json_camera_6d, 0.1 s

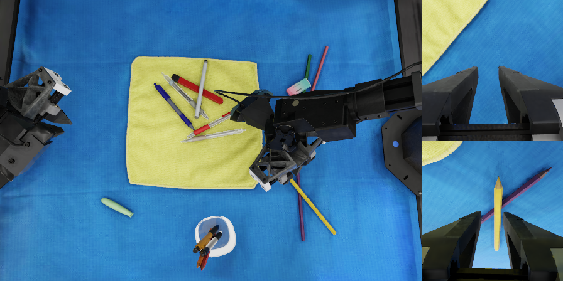R 155 65 744, 20 48 85, 78 -61 16, 19. L -257 -25 642, 35 21 91, -69 71 10, 17. Camera 791, 2 -22 -98
{"right": {"position": [0.155, 0.065, 0.744], "rotation": [-0.595, -0.632, 0.496, 0.779, -0.605, 0.163], "gripper": 0.019}, "left": {"position": [-0.257, -0.025, 0.642], "rotation": [0.630, 0.667, -0.398, -0.693, 0.714, 0.101], "gripper": 0.017}}

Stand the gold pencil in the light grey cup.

{"right": {"position": [0.155, 0.064, 0.748], "rotation": [-0.584, -0.633, 0.508, 0.783, -0.604, 0.147], "gripper": 0.019}, "left": {"position": [-0.257, -0.025, 0.642], "rotation": [0.630, 0.667, -0.397, -0.693, 0.714, 0.100], "gripper": 0.017}}
